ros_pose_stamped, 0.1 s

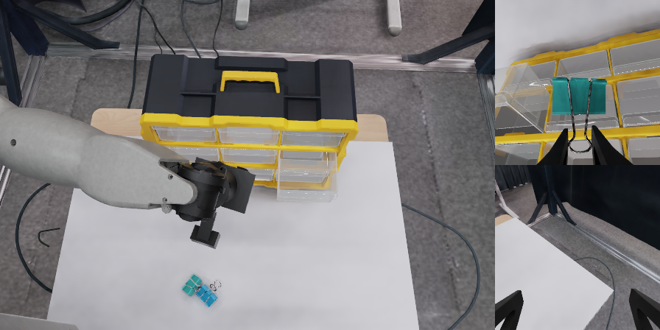R 440 -236 230, 93 2 -37, 2 -100 0, 89. L 452 144 245, 41 20 -89, -50 86 -4, 19. Camera 293 -88 948, 26 31 -91, 76 -65 0
right_pose: {position: {x: 0.4403, y: -0.2364, z: 0.2297}, orientation: {x: -0.829, y: -0.008, z: -0.559, w: 0.007}}
right_gripper: {position: 0.0893}
left_pose: {position: {x: 0.4523, y: 0.1435, z: 0.2451}, orientation: {x: -0.259, y: 0.938, z: 0.043, w: 0.228}}
left_gripper: {position: 0.0194}

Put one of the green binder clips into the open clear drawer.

right_gripper: {position: 0.0899}
left_pose: {position: {x: 0.4914, y: 0.1170, z: 0.2712}, orientation: {x: -0.300, y: 0.921, z: 0.037, w: 0.247}}
left_gripper: {position: 0.0000}
